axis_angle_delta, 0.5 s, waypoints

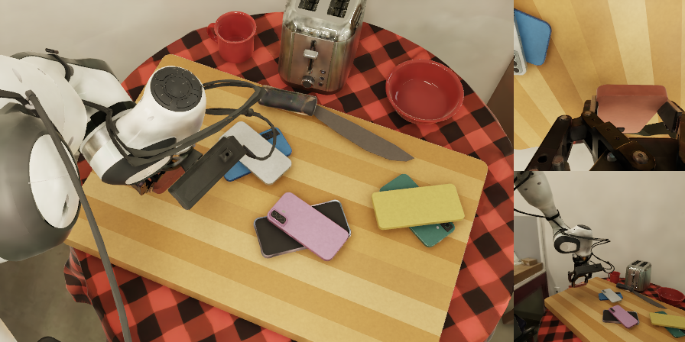R 514 248 143, 5 23 -97, -97 25 1, 71. Camera 98 -146 1146, 43 21 -88, 44 -90 0

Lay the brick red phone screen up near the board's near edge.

position: -2.7 -0.4 4.1; rotation: -0.65 0.32 -0.69 35.6; gripper: 3.1
